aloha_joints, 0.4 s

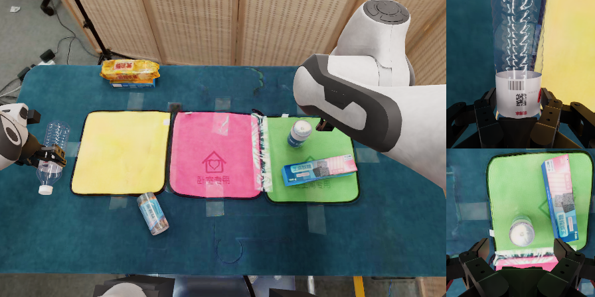R joints -7 5 11 -128 -1 133 48, 534 -215 191, 0 0 -100, -100 -2 0, 85. L joints 24 9 13 -143 -5 147 -16, 363 518 79, -5 -6 -100, 19 -98 5, 58. Camera 154 0 849, 36 4 -93, 9 -100 0
[0.415, 0.155, 0.220, -2.500, -0.087, 2.571, -0.271, 0.68, -0.129, 0.090, 0.196, -2.237, -0.019, 2.326, 0.842, 1.00]

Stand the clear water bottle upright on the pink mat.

[0.324, 0.177, 0.195, -2.363, -0.085, 2.226, -0.483, 0.21, -0.129, 0.090, 0.196, -2.237, -0.019, 2.326, 0.842, 1.00]
